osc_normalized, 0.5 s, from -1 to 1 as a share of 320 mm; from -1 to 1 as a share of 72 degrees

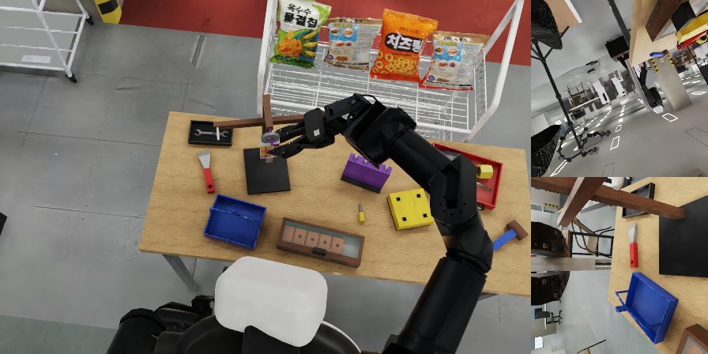R 532 32 252, -17 79 -58, -98 -21 1, 16. L 133 -79 85, 3 -100 -1, -43 -2 90, 94. Camera -8 16 1328, 39 2 -92, 9 -100 2

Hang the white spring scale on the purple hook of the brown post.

[0.003, 0.000, -0.009, 0.000, 0.000, 0.000, 1.00, 0.000, 0.000, 0.000, 0.000, 0.000, 0.000, -1.00]
